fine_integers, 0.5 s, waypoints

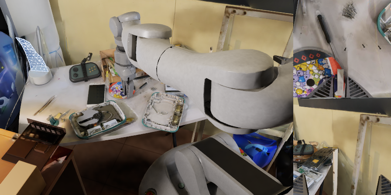R 355 -250 225, 93 2 -36, 2 -100 -2, 119. L 631 183 17, 1 1 -100, -100 -6 -1, 20. Camera -169 495 815, 64 -33 -69, -45 -89 0
35476,-25012,22546,-25719,-46,-17627,11923,63096,18263,1673,-22811,21411,-90,1964

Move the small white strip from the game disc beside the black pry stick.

35476,-25012,22546,-25719,-46,-17627,11902,63280,18247,1603,-22763,21388,-166,1090
